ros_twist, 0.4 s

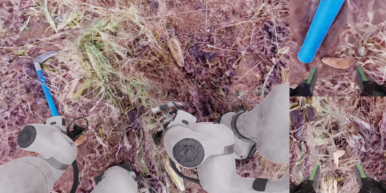R 124 7 157, 18 -6 -98, -6 -100 5, 76. L 246 400 29, -11 -7 -99, 55 -83 0, 79. Camera 143 103 933, 18 -8 -98, -41 -91 0

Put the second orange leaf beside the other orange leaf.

right_twist: {linear: {x: 0.239, y: -0.119, z: 0.046}, angular: {x: -0.01, y: 0.19, z: -0.05}}
right_gripper: {position: 0.075}
left_twist: {linear: {x: 0.000, y: 0.001, z: -0.001}, angular: {x: 0.00, y: 0.00, z: 0.00}}
left_gripper: {position: 0.079}
